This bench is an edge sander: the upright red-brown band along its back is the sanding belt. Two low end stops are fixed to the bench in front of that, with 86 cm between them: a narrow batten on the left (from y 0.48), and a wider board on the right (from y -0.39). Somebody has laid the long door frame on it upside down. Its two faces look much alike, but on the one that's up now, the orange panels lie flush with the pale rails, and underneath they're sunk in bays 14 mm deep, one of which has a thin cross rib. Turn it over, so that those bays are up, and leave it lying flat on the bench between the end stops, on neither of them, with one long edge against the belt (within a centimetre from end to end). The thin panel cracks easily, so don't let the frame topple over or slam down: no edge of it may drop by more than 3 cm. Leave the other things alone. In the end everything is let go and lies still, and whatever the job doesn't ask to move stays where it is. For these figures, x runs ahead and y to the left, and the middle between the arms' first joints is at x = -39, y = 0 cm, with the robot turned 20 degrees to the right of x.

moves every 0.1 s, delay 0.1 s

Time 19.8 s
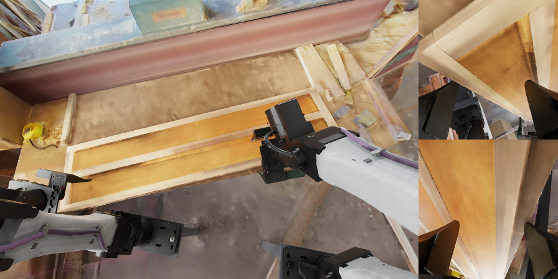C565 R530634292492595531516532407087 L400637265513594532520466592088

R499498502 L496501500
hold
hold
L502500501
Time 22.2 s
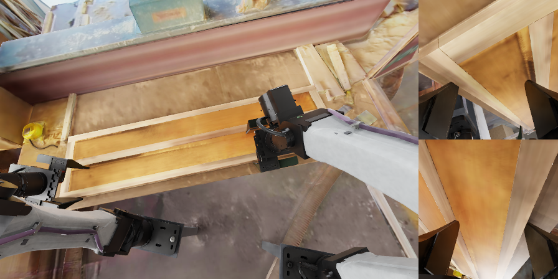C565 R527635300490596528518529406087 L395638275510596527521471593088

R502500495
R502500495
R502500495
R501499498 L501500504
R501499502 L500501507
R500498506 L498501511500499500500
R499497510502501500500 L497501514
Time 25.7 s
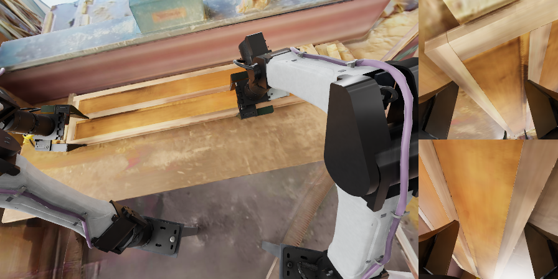C565 R517634341488593533519535408087 L386637318506595531508469595088

R506500519505504498500 L496505515
R507500517504504498500 L497506513
R507500517504504498500 L497506512501497500500
R507500515504504498500 L498506509
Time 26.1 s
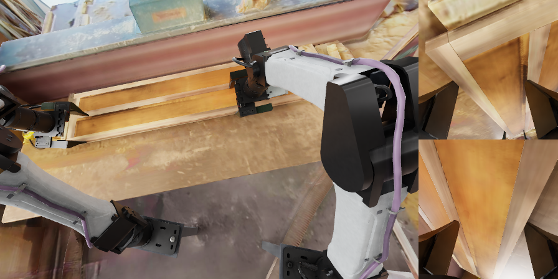C565 R517634342488593534518536408087 L385637320505595531507469595088

R508500514504504498500 L498506508
R507500513504504498500 L498506508
R507500513504504498500 L498506508
R508500513504504498500 L498506508
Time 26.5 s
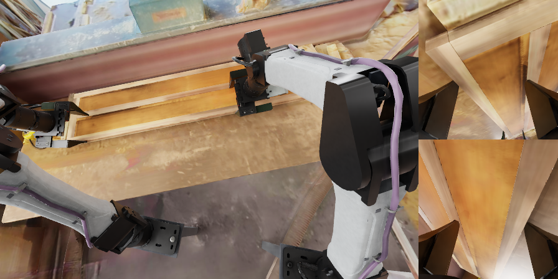C565 R517634343488593534518536408087 L385637321505595531506469595088

R507500513504504498500 L498506507
R507500512504503498500 L497504506
R507500510504503498500 L496501505
R506499509504502499500 L497499503
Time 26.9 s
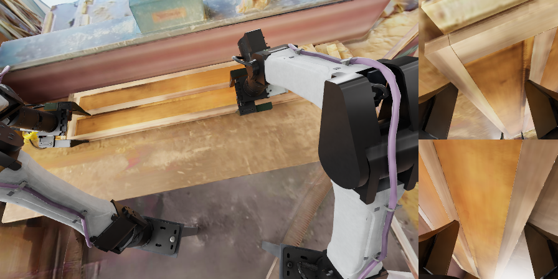C565 R517634344488593535518536408087 L385638322506595531505469595088

R505499507503502499500 L497499503
R503500505 L498499502
R502500502
hold
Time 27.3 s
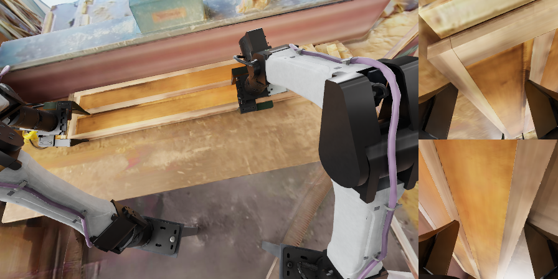C565 R518634346490592537516539409087 L385638322505595532505468595088

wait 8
R501499493 L502498495
R503497488501500500500 L503496490
R504494484502500500500 L506494486
R505491479503500500500 L511491483500499500500
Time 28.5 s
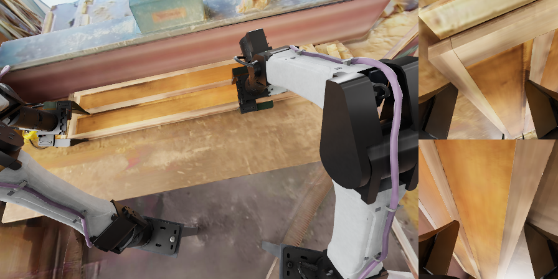C565 R518634346490591540516541410087 L384638323504595532505468595088

R506489478502499500500 L518486483
R504487476502499500500 L522480484500497500500
R501483478504498501500 L531476490501496500500
R498479479506497502500 L541476492501494500500
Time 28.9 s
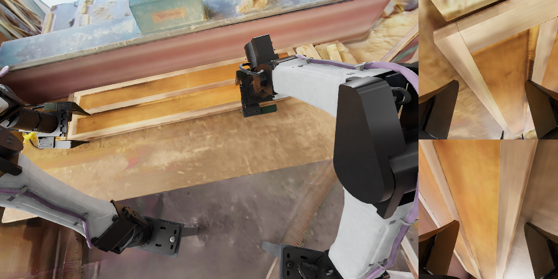C565 R521633343491589545514546412087 L387636320503594533504467594088

R495480483504497502500 L536484493500495499500
R494477486506497502500 L537489496499495499500
R493477487508496502500 L537494496499493500500
R494481484506496502500 L534498493498493500500
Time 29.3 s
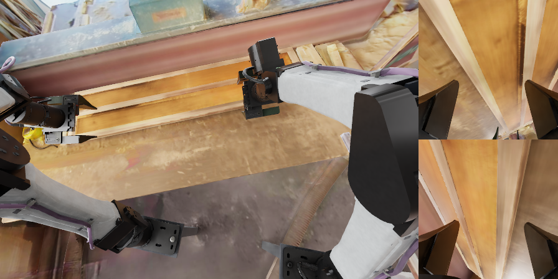C565 R522630341491586551513552415087 L398630322504593536502464593088

R493480485506496502500 L537496496498494501500
R491479487507496502500 L534496499499493502500
R491479486508495502500 L540498498498492502500
R492482487505495502500 L529499495498493502500
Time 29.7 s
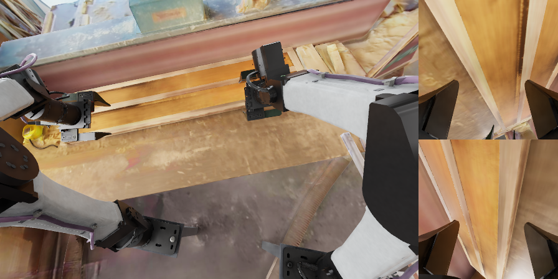C565 R523628340491581557512558419087 L411630324505593536500464593088

R492482488506495502500 L527499496498492503500
R491482488506495502500 L528499498499491503500
R491483485506495502500 L535500497498491503500
R491483487505495501500 L530500497499492503500
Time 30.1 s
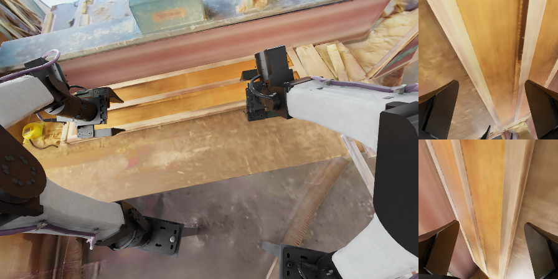C565 R524626339489577562510563423087 L423629326504593536498464593088

R491482488506495501500 L527500497499491503500
R491482488506495501500 L528501498499490503500
R491483487506495501500 L532501498499491503500
R491483487507495501500 L536501499499491503500
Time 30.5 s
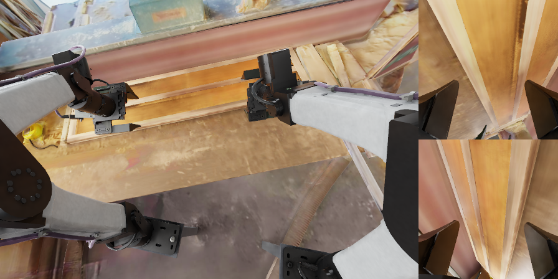C565 R524624339489573567509568427087 L435629329504593536496464593088

R490482488507495501500 L531501499499490504500
R490485488505495501500 L516501497499490504500
R489486489503494501500 L512501496499490504500
R488488489502494500500 L509502497499491504500
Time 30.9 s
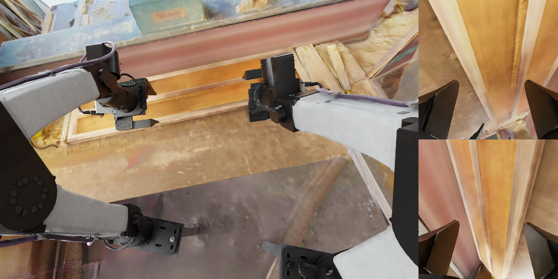C565 R525622339489569571508572431087 L449629331503593535494465593088

R489490488501494500500 L508502498500492504500
R489491487500494500500 L509503498500494504500
R489492486500494500500 L505503499500493504500
R489493488499495500500 L502504498499494504500
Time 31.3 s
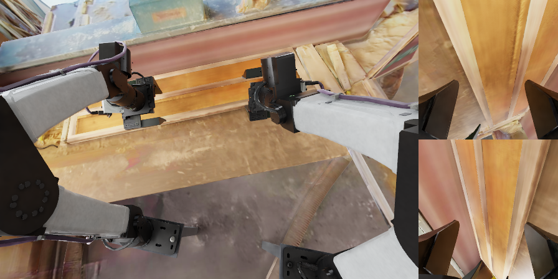C565 R524621338489568573509574433087 L454629332502593536490464593088

R491498490498496500500 L501504498499494504500
R495504493497497500500 L499505498499495505500
R498508494496498500500 L499505499499495505500
R499507495497498501500 L499505500499495505500
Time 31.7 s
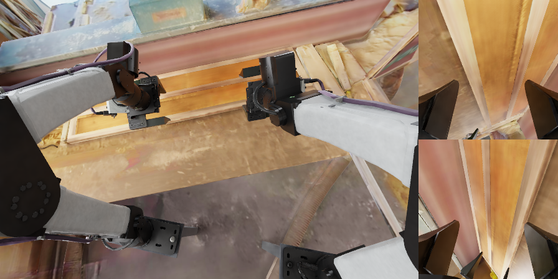C565 R522618337487567573511575434087 L457629332501593536489465593088

R500505496 L499504500499495504500
R500504498 L496502501500496504500
L494501500500496504500
L492501499500497505500
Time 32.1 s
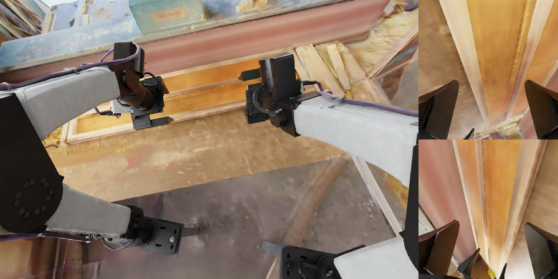C565 R522620336485568572512573433087 L459630333501594535487465593088

L492502499500497505500
L492502499500497505500
L493502499500497504500
L494501498500498504500
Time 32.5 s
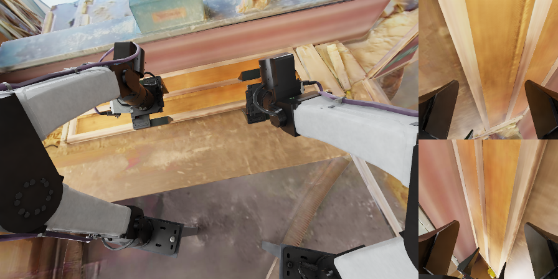C565 R522620335485568571512573433087 L458630333499594535487465593088

L496501498500498503500
L497501498
L499501498
L499501497
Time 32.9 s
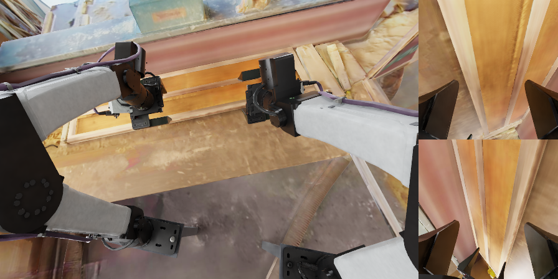C565 R522620335485568571512573433087 L457630333496593535486464592088

L500501497
L500501497
L500501497
L500501497
L500501497
hold
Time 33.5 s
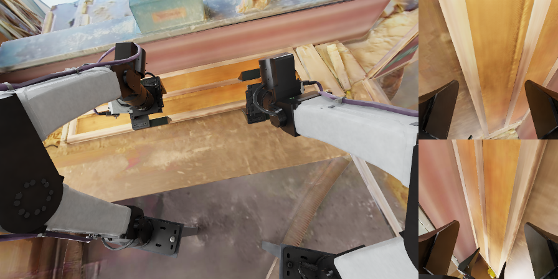C565 R522620335485568571512573433087 L457630333495594535486465592088

hold
L501498500
L501498501
L501498501
R500505503507501501500 L501502501500501499500
R499511505514501502500 L501507502499501499500
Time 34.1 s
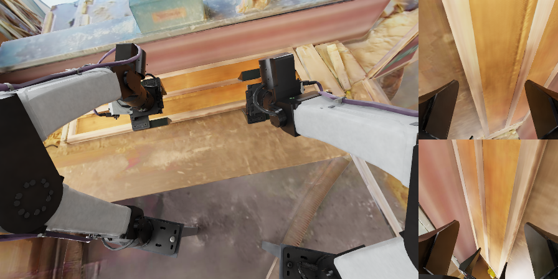C565 R522620336485568572512574433087 L457631333495594535486465593088

R499516507519501503500 L500512503498501498500
R499514512523501503500 L500517504497501498500
R499505514523501503500 L501521505496501498500
R499495514522501502500 L502523505495501498500
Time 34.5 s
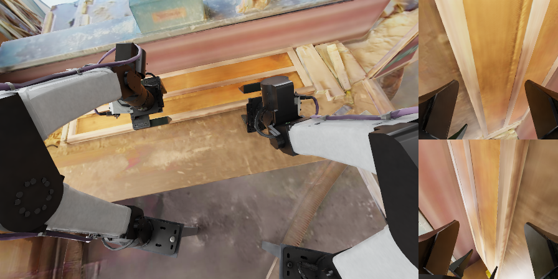C565 R522630334483559579510581442087 L457631334495593536486464592088

R499487514519502502500 L501519508495501498500
R500489511515502501500 L500514511497501498500
R501494508512502500500 L500509514498501497500
R501497505508502499500 L500504515500502497500
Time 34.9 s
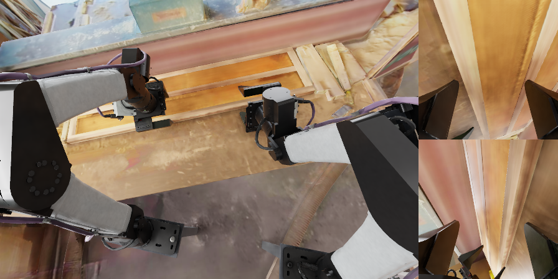C565 R522630336480546587507589455087 L457636334495595532486468594088

R502499504506502499500 L501502516500502497500
R502500503504502499500 L501502515500502498500
R502502502504502498500 L501503516
R502505501502502498500 L501502517
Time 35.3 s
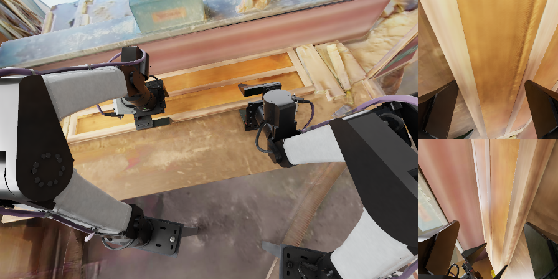C565 R521629337480541589506591459087 L457637336496595532486468594088

R502505501502502498500 L500501517
R502504502501503498500 L500501516
R502503502501503498500 L500500516
R502504501501502498500 L500500516
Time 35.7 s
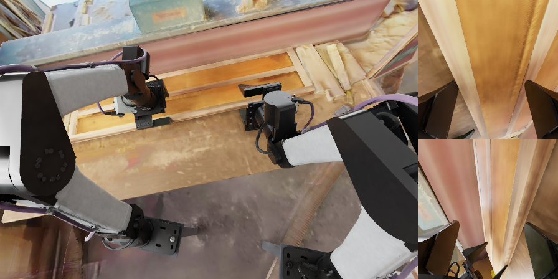C565 R521629337480540589506592461087 L457637336496595530486470594088

R502504501 L500500516
R502503501 L500499515
L499498513503500499500
L499497512503500499500
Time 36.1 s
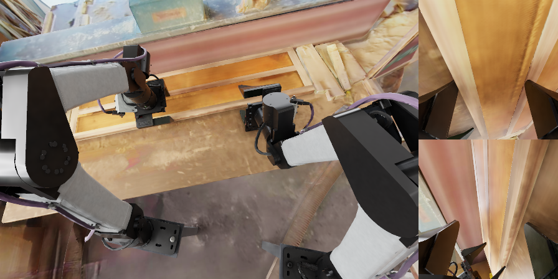C565 R522630337482540590507592461087 L457638337497596529487471595088

L499497511503500500500
L499496510504500500500
L499496510504499500500
L499496510504499500500
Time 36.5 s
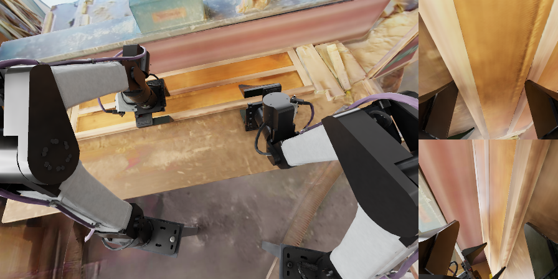C565 R522630337482539590507592461087 L457638337498596528487472595088

L499496510504499500500
L499496510504499500500
L499496510504499500500
L499496510504499500500
L499496510504499500500
L499496510504499500500
L499496510504499500500
L498491519504499500500
L496486530504499500500
L494476539505499501500
L493464548509498501500
L492454547512497501500
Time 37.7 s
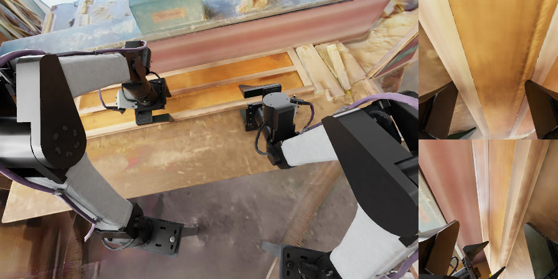C565 R522630337482539590507592461087 L457639337499598518490482598088

R500500500 L492443546514496500500
L492446546518496500500
R500500501 L492449546519496500500
L492454546519495500500
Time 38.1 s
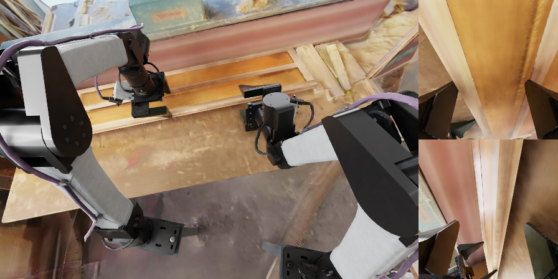C565 R522630337482539590507592461087 L457633338500600510491490599088

R498500509 L492456546518495500500
R497500516 L492460546517495500500
R495498525 L492466545516495500500
R494495532 L492471544515495500500
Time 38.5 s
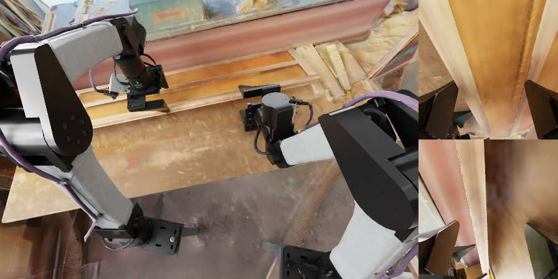C565 R522631339482540590507592461087 L457626339501600507491493599088

R495495526 L492473543517495501500
R497495519 L493475543518495501500
R499495511 L495484529523495501500
R500494508 L496490519526496502500
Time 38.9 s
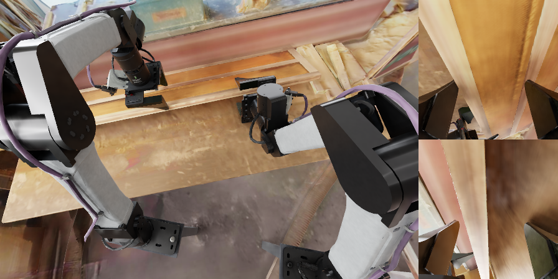C565 R520630345482539591507592462087 L457624339501600504490496599088

R501494507 L497492514528496502500
R500492507 L498486511527496503500
R500490508 L499483506523496503500
R500489508 L500497482510498503500
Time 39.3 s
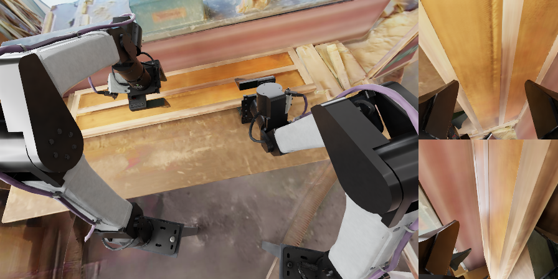C565 R520631345482540590508591460087 L457624345500595530488470595088

R500488508 L501511467500498502500
R500488508 L501516464496499502500
R500488508 L502513464495499502500
R500488507 L503510465495500503500
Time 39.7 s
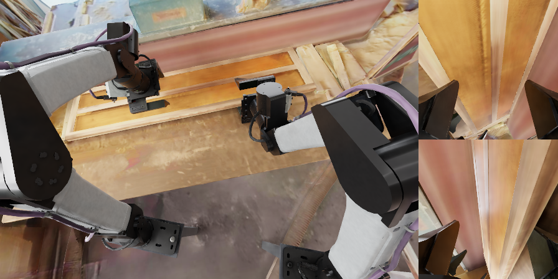C565 R520631345482541589508591460087 L456625345499591541485460590088

R500488506 L504511464495500503500
R500487505 L503512462494500503500
R500487505 L502513463493500502500
R500487505 L501512466492500502500
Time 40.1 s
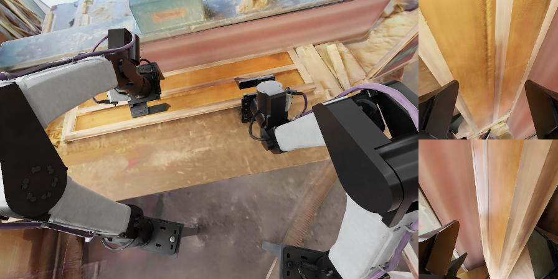C565 R520631346482541589508591459087 L457625343498590544486456589088

R500487505 L501511468492500502500
R500487505 L501512468491500502500
R500487506 L501512467490500502500
R500487505 L501512468490500502500
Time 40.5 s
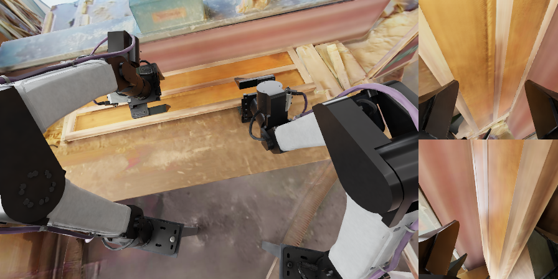C565 R520631346481541589508591459087 L457625343498589546485454588088

R500487505 L501512467490500502500
R500487505 L501511470490500502500
R500487505 L500510475491500502500
R500488505 L499510480491500501500
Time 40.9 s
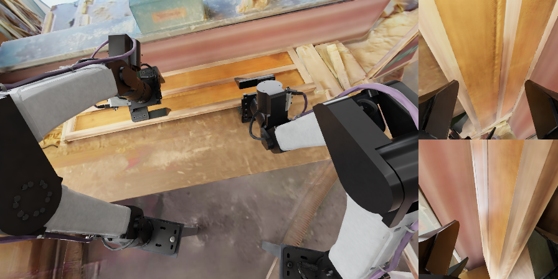C565 R520631346481542589508591459087 L457625339497589545486455588088

R500487505 L499510483492500501500
R500488505503501501500 L499507488494500501500
R500488504503501501500 L500505492496500500500
R500488504503501501500 L500503496
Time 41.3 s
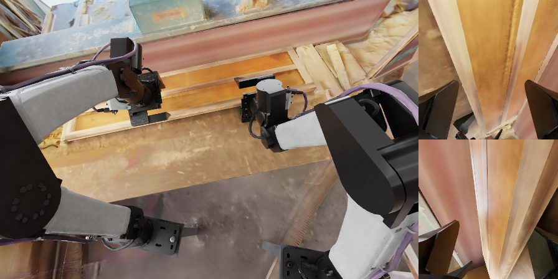C565 R520631346481543588509590458087 L457627336496592540486460591088

R500488504504501501500 L501501498
R500488504504501501500
R500488504504501501500
R500488504504501501500
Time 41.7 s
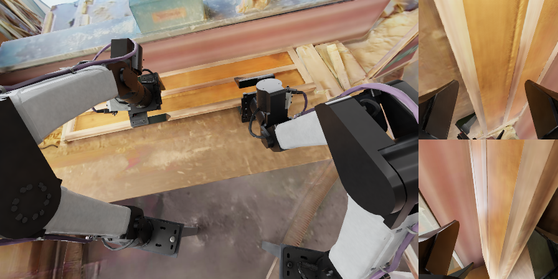C565 R520631346481543588509590457087 L457628335496592539486461591088

R500489504504501501500
R500489504504501501500
R500489504504501501500
R500489504504501501500
R500490504504501501500
R500490503503501501500
R500490503503501501500
R500490503503501501500
R500490503503501501500
R500491503503501501500
R500492503503500501500
R500493503503500501500
R500493503503500501500
R500493503503500501500
R500493503503500501500
R500493503
R500493503
R500493503
R500494503
R500495502
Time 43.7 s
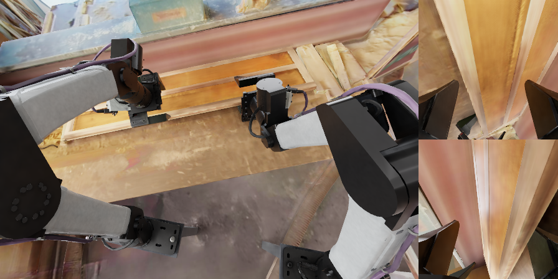C565 R520630346482542589509591458087 L457628335496592539486461591088

R500497502
R500498501
hold
hold
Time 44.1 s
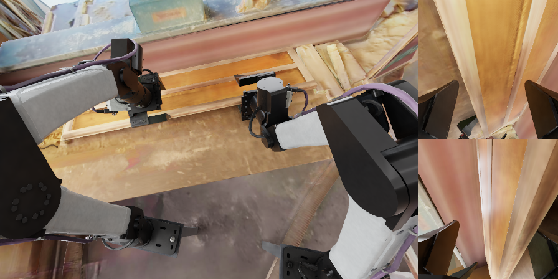C565 R519629347482541590508591460087 L457628335496592539486461591088

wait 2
R499499503 L502499489505500501494
R499497507 L505497478510500502494
R498493512501500500500 L509493471517500503491
R497490516 L508485479524499504494
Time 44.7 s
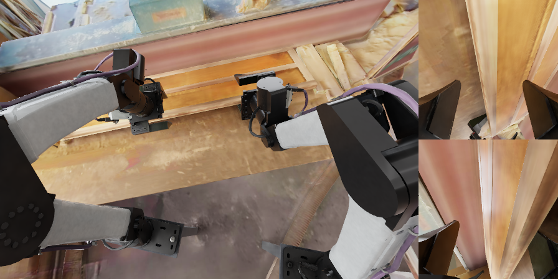C565 R519628348482540590508592461087 L459630326497592539488461591081

R498493515 L506481490529497505493
R499501511496500500500 L505479497530496505500
R499508508493500499500 L505476505531495505500
R499511508491500498500 L505474510531494505500
